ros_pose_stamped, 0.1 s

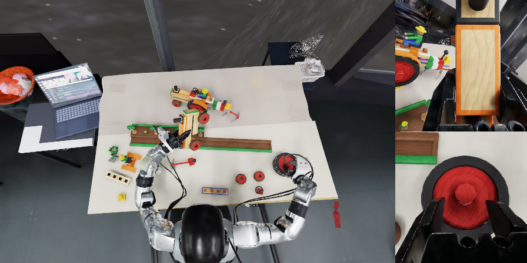R 265 -425 74, 67 -3 -74, -6 -100 -1, 48. L 408 56 229, 64 -77 6, -69 -54 48, 31. Camera 77 4 1031, 37 1 -93, -3 -100 -2
right_pose: {position: {x: 0.2650, y: -0.4251, z: 0.0736}, orientation: {x: 0.933, y: -0.028, z: 0.358, w: 0.007}}
right_gripper: {position: 0.0482}
left_pose: {position: {x: 0.4078, y: 0.0564, z: 0.2286}, orientation: {x: 0.674, y: -0.127, z: 0.563, w: 0.462}}
left_gripper: {position: 0.0311}

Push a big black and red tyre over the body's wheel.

right_pose: {position: {x: 0.2719, y: -0.4229, z: 0.0655}, orientation: {x: 0.933, y: -0.021, z: 0.358, w: 0.004}}
right_gripper: {position: 0.0474}
left_pose: {position: {x: 0.4080, y: 0.0566, z: 0.2286}, orientation: {x: 0.674, y: -0.128, z: 0.563, w: 0.462}}
left_gripper: {position: 0.0176}
